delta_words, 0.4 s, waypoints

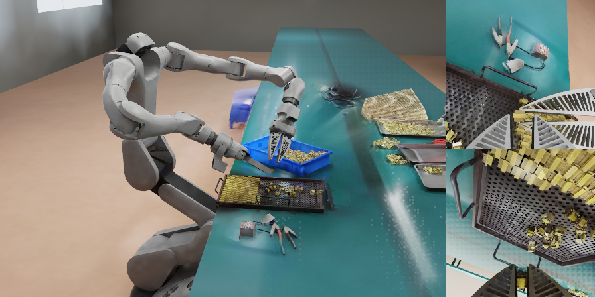R 171 696 1655, 86 51 -2, -16 30 94, 11. L 201 657 1687, -29 68 -67, -90 -43 -3, 22. Camera 815, 0 34 94, 100 0 0

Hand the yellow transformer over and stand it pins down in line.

R left 5 down 3 near 1 tipnear 5 ccw 4 tipright 3 close 6 L left 5 down 13 near 13 tipaway 0 open 1
